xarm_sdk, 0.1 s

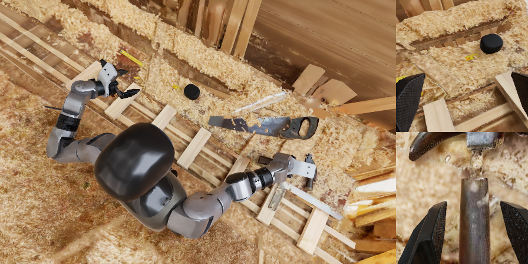R 371 -318 19, 34 -36 -87, -89 -41 -18, 49. L 213 314 182, 83 -25 -50, -29 -96 0, 81. Camera 41 -133 952, 22 18 -96, 63 -77 0
right.set_servo_cartesian([371.3, -318.2, 19.2, -168.1, -27.4, -70.8])
right.set_gripper_position(511)
left.set_servo_cartesian([213.0, 314.0, 181.9, 179.9, -60.2, -16.7])
left.set_gripper_position(840)

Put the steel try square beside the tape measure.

right.set_servo_cartesian([376.0, -319.0, 31.8, -168.0, -29.0, -69.9])
right.set_gripper_position(515)
left.set_servo_cartesian([213.1, 314.1, 181.9, 179.8, -60.2, -16.7])
left.set_gripper_position(849)
